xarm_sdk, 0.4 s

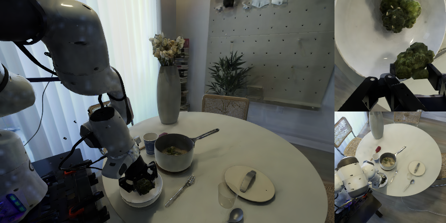R 366 -159 87, 29 -7 -95, 92 -25 30, 47. Camera 181 -579 590, 52 76 -39, 82 -57 -2
arm.set_servo_cartesian([365.9, -158.9, 87.1, 162.6, -0.4, 75.2])
arm.set_gripper_position(480)

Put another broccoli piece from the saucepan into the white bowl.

arm.set_servo_cartesian([370.9, -148.3, 44.0, 162.4, -1.3, 72.7])
arm.set_gripper_position(68)
